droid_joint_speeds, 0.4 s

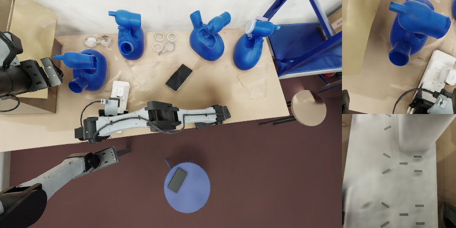R joints 79 156 139 -84 37 105, 195 135 22, 56 -26 -79, -39 -92 2, 84. L joints -16 77 99 -84 -7 -14, 275 251 323, 48 -1 -88, -2 -100 1, 98. Camera -12 -6 728, 14 -15 -98, -35 -93 9

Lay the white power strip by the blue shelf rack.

[0.00, -0.01, -0.02, 0.01, 0.00, 0.00, 0.19, 0.00, 0.00, 0.00, 0.00, 0.00, 0.00, 0.00]
